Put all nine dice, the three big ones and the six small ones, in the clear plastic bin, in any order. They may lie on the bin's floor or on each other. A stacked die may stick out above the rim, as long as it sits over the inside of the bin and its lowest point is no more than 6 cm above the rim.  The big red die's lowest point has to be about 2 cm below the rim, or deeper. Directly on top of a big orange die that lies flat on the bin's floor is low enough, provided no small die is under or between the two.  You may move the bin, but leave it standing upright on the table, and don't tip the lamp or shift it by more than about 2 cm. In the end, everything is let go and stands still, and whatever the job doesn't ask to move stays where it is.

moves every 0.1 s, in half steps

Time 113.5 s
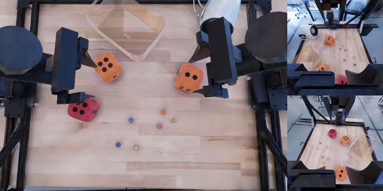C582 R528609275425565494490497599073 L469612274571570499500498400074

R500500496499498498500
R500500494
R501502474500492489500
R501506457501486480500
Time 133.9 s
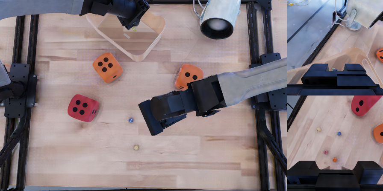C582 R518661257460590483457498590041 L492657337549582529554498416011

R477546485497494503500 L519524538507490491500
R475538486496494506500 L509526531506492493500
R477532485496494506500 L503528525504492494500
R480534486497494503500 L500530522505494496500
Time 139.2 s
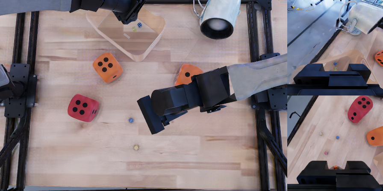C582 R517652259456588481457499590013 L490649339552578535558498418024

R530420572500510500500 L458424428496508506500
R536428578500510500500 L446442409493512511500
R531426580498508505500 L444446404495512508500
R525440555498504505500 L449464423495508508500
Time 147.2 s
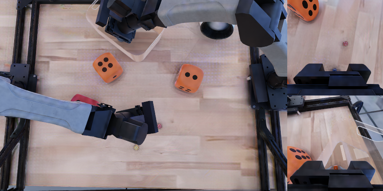C582 R476670329436576513518499598024 L487671249540591508521499402021

L502500499500500500489
L500500500500500500491
hold
hold
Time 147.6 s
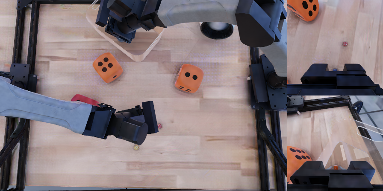C582 R476670329436576513518499598024 L487671249540591508521499402012

hold
R500492500 L500496500
R500488500 L500492500
R506462500 L497472503
R512438498 L496452506
R523400493 L487420522500498500495
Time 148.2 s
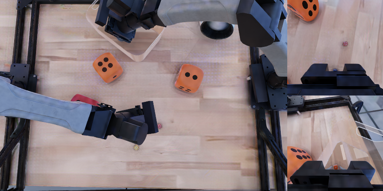C582 R477669329438577512518499598024 L487671249539592508521500402011

R531360492 L478390538501496497505
R552330485501494504500 L471362565500494494500
R538350488503494507500 L479382553499496492500
R559362480502492506500 L468392563500494494500
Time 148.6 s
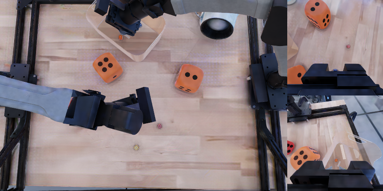C582 R480649327436576513518498598024 L485656257543590510525498403011

R588396467501488497500 L451410574502494499500
R623418451498482488500 L436408591503494501500
R627436445497480486500 L437416593503492501500
R612444447498480490500 L442430584503494501500
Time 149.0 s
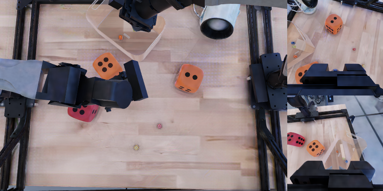C582 R494636322437577511514497599024 L482643270547587514532498405011

R600454449497480493500 L445450568501498504500
R577472460497482493500 L449472545500502506500
R577486454496482491500 L452480548500500506500
R582494445496480491500 L459482554501498502500
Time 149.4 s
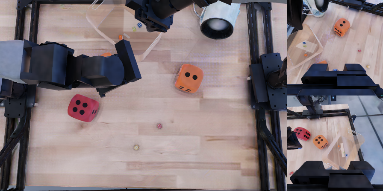C582 R503630319438578508509497600024 L478640279546587517535499406011

R595498434496478489500 L461480566500496500500
R590494423496476491507 L469480576501494497500
R582490417498474494507 L482478575502496493500
R570494424498476494500 L490480564502498493500
